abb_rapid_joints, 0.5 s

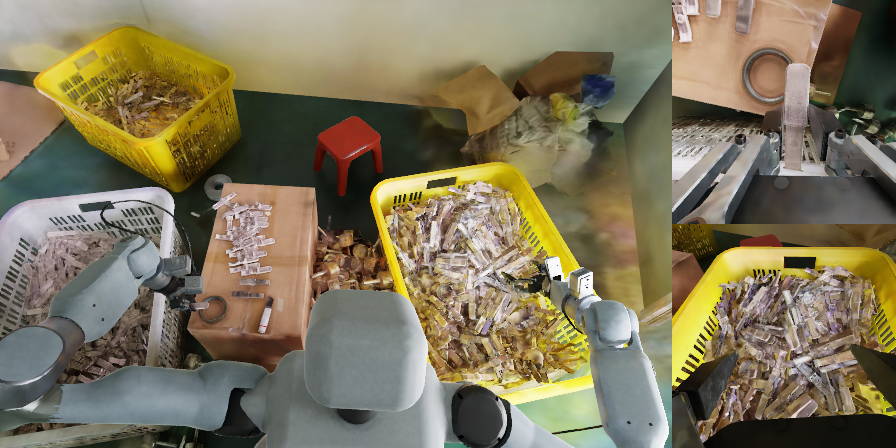R joints -134 27 104 113 64 -33 -32, 425 -455 199, 76 30 -58, 38 -93 1, 101. L joints 51 36 5 -111 -43 7 59, 291 455 132, 4 -14 -99, -97 -23 -1, 22. Camera -145 26 1205, 57 3 -82, 5 -100 0
T_ROB_R: MoveAbsJ [-133.8,27.5,103.8,113.0,63.9,-33.4,-32.2], vmax, fine, tool0;
T_ROB_R: g_MoveTo 101.4;
T_ROB_L: MoveAbsJ [51.1,35.6,5.4,-111.3,-42.6,6.8,58.5], vmax, fine, tool0;
T_ROB_L: g_MoveTo 22.1;

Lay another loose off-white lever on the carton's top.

T_ROB_L: MoveAbsJ [60.1,27.2,-7.8,-112.6,-37.7,10.8,59.6], vmax, fine, tool0;
T_ROB_L: g_MoveTo 0.0;
